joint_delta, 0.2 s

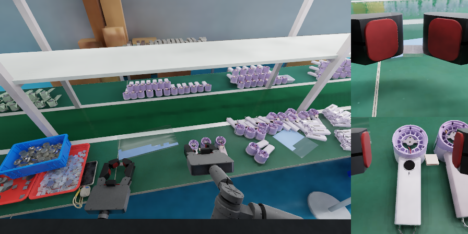R joints 115 -94 18 86 -27 -77 -109, 656 -120 127, 79 7 -60, 8 -100 -1, 106. L joints -75 -82 141 -50 122 69 -147, 624 325 57, 99 2 -10, 1 -100 -5, 2. Torso joints 592. Base. Camera 132 1 847, 74 0 -68, 0 -100 0

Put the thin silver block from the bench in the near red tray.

R500500500500500500500501 L560582496315461466576498
